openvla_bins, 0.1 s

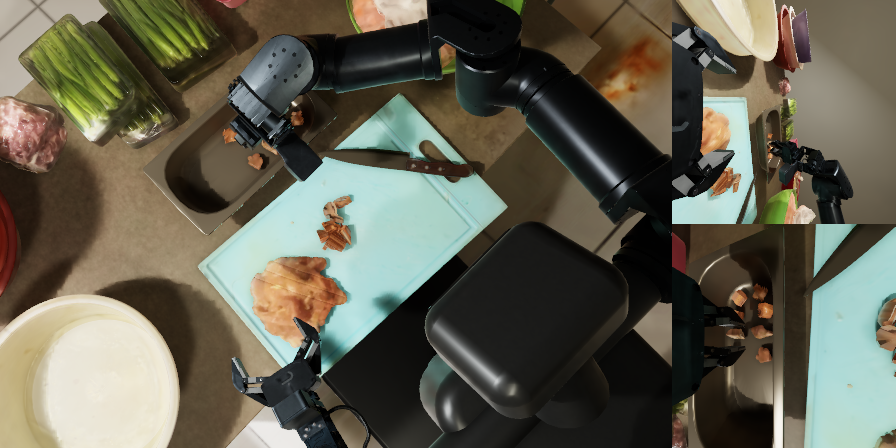R -152 -175 1002, -19 -1 98, -71 70 -13, 32. L -120 173 857, -53 -76 37, 84 -54 10, 107. Camera 1012, 0 -16 -99

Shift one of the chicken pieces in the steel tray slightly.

127 126 131 129 128 128 77 128 128 128 128 128 128 255
